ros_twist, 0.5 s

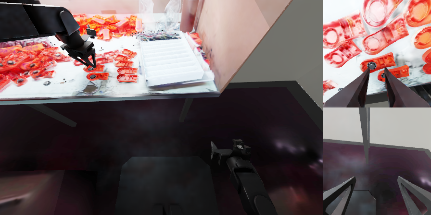R 326 -262 -167, 83 -7 -55, 1 -99 14, 99. L 629 344 33, -1 -1 -100, -31 -95 1, 35. Base. Camera 220 23 353, 50 1 -87, 0 -100 -1

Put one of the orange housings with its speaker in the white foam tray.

right_twist: {linear: {x: 0.000, y: 0.000, z: 0.000}, angular: {x: 0.00, y: 0.00, z: 0.00}}
right_gripper: {position: 0.099}
left_twist: {linear: {x: -0.006, y: -0.004, z: 0.000}, angular: {x: -0.01, y: 0.00, z: -0.68}}
left_gripper: {position: 0.044}
cmd_vel: {linear: {x: 0.000, y: 0.000}, angular: {z: 0.000}}
